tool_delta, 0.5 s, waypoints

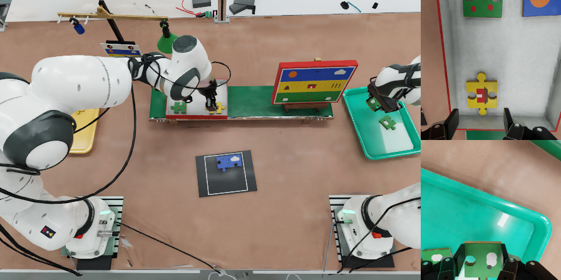R 655 963 482, -3 100 4, -48 -5 87, 51. L -10 902 475, 21 98 1, -1 0 100, 62. Camera 1042, -3 95 32, 100 3 0

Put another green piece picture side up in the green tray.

R491498549506499499460 L500500500500500500499
